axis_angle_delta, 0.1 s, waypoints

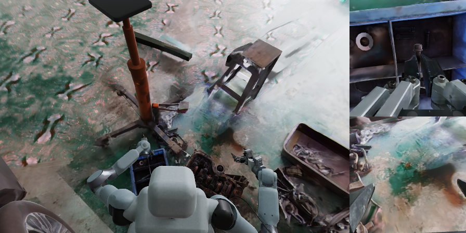R 428 -456 396, 76 29 -58, 38 -93 3, 101. L 456 197 148, 14 -7 -99, 21 -97 10, 6. Camera -86 -3 1631, 54 1 -84, 3 -100 1

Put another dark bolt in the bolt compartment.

left position: 2.3 -4.8 -6.8; rotation: 0.07 -0.16 -0.98 3.2; gripper: 0.0
